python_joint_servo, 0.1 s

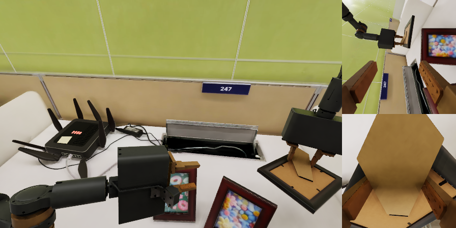R joints 61 90 66 73 23 70 -2, 547 -393 198, -17 10 -98, -42 -91 -2, 49. L joints -9 69 0 -123 -13 29 10, 434 -44 293, 25 -95 -18, -29 10 -95, 46. Base. Camera 227 -3 597, 82 0 -57, -1 -100 -1
right.servo_j([1.061, 1.577, 1.152, 1.276, 0.399, 1.227, -0.039])
right.gripper.move(0.049)
left.servo_j([-0.163, 1.210, 0.005, -2.139, -0.225, 0.503, 0.171])
left.gripper.move(0.046)
base.move(0.000, 0.000, 0.000)

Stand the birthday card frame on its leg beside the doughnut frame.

right.servo_j([1.062, 1.614, 1.230, 1.180, 0.362, 1.354, -0.119])
right.gripper.move(0.036)
left.servo_j([-0.145, 1.251, 0.005, -2.135, -0.201, 0.539, 0.163])
left.gripper.move(0.045)
